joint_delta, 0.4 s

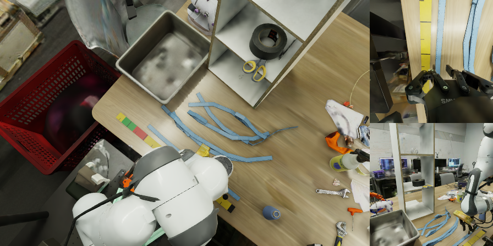R joints -22 29 1 -151 -6 180 73, 369 -128 49, -3 2 -100, 100 4 -3, 36. Camera 224 -94 1320, 19 15 -97, 64 -77 1

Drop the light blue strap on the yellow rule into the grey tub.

R681510478452573575607499
